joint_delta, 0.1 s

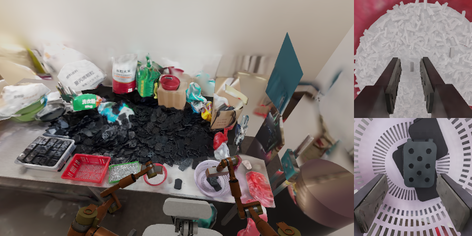R joints 157 -86 -91 -91 12 123 9, 493 -223 120, 16 4 -99, 23 -97 0, 41. L joints 27 78 -49 -95 -26 104 -62, 504 244 72, 26 1 -97, 2 -100 0, 16. Camera -92 30 1322, 70 5 -71, 8 -100 1

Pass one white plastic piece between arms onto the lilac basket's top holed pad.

R500500500500500500500499 L505502501504506497492498
